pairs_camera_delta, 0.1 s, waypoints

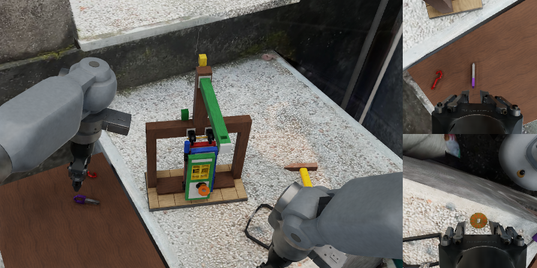R 128 316 923, -19 63 75, -64 50 -58, 47. L -286 118 994, -26 69 68, 0 70 -71, 22. Camera 869, 7 -72 -69

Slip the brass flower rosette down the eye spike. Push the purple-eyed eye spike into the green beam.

R: position x=+0 y=+1 z=-1 rotation rx=-0.1 ry=-0.4 rz=+0.3 grip=+1 | L: position x=+0 y=+1 z=+0 rotation rx=+0.0 ry=+0.0 rz=+0.2 grip=-1
